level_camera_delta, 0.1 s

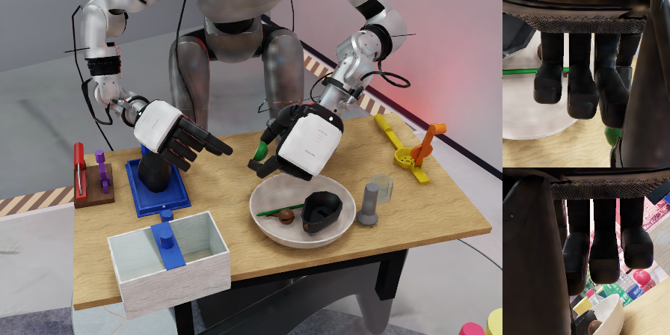R -53 599 815, 89 45 -3, 24 -53 -81, 62, tips 7 75 203, -10 190 198, -14 78 131, -32 79 122, -51 87 115. L 18 607 818, -78 30 55, 41 -42 81, 36, tips -55 -86 193, -71 -173 185, -50 -79 119, -66 -78 108, -83 -83 96. Camera 874, 0 62 79, 100 0 0

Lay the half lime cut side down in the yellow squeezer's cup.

R496498498500500500511t500500500i500500500m500500500 L516496491479503495495t500500500i500500500m500500500r500500500
